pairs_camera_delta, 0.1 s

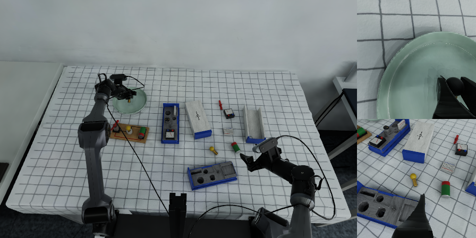R 277 126 833, -40 -22 89, 86 -41 29, 71. L -261 -121 1152, 26 9 96, 97 1 -26, 21. Camera 928, 1 -56 -83

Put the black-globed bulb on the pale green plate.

R: position x=+0 y=+0 z=+0 grip=-1 | L: position x=+1 y=+6 z=+5 rotation rx=-1.2 ry=+0.1 rz=+0.6 grip=-6
